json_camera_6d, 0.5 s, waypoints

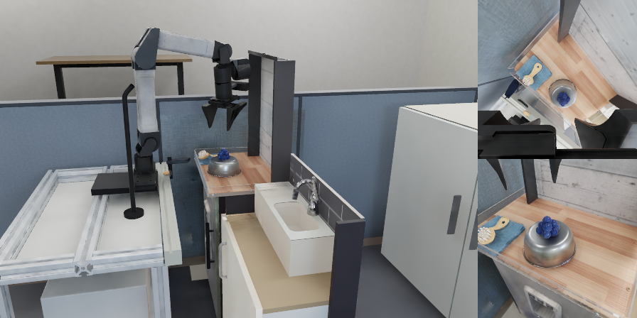R -69 -114 1364, 5 91 41, 85 18 -49, 73. Camera 486, 0 -95 -32
{"arm": {"position": [-0.069, -0.114, 1.364], "rotation": [0.518, -0.379, 0.767, 0.854, 0.176, -0.490], "gripper": 0.073}}

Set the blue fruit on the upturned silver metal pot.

{"arm": {"position": [-0.066, -0.123, 1.363], "rotation": [0.540, -0.411, 0.734, 0.838, 0.180, -0.515], "gripper": 0.073}}
